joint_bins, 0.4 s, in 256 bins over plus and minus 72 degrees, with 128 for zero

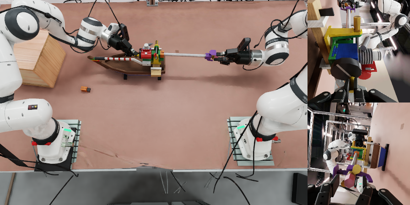R joints -15 25 -1 -143 78 87 -83, 389 -354 161, 7 100 0, 7 -1 -100, 46. L joints 10 55 -33 -99 -55 94 51, 407 97 172, -63 -78 4, 2 4 100, 12. Camera -225 8 1027, 37 -1 -93, -2 -100 0

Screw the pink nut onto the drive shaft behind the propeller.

126 128 130 128 127 129 128 133 128 128 128 128 128 128 128 0
